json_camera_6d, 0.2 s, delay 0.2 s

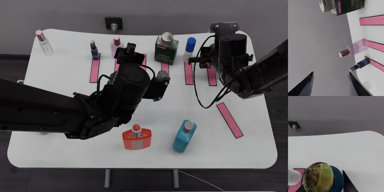R 208 -134 782, -1 -46 89, 100 -2 0, 35. L -43 -89 635, 5 -64 76, -28 72 63, 50. Camera 691, 1 -45 -89
{"right": {"position": [0.208, -0.134, 0.782], "rotation": [-0.015, -0.890, -0.457, 1.000, -0.019, 0.003], "gripper": 0.035}, "left": {"position": [-0.043, -0.089, 0.635], "rotation": [0.957, 0.249, 0.146, -0.284, 0.724, 0.629], "gripper": 0.050}}

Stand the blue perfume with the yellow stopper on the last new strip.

{"right": {"position": [0.209, -0.135, 0.782], "rotation": [-0.014, -0.888, -0.459, 1.000, -0.017, 0.003], "gripper": 0.024}, "left": {"position": [-0.079, -0.094, 0.637], "rotation": [0.998, -0.061, 0.003, 0.046, 0.778, 0.627], "gripper": 0.049}}
